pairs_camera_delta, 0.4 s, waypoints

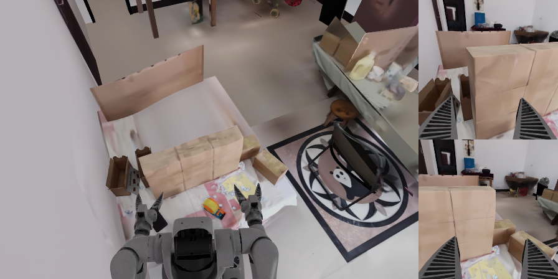R 205 254 1295, -3 -56 83, 100 -6 0, 119. L -319 302 1288, -4 -54 84, 100 -4 2, 119. Camera 1602, -1 -57 -82

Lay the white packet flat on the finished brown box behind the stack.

L: position x=-24 y=+21 z=+37 rotation rx=-1.1 ry=-1.4 rz=-4.2 grip=-20
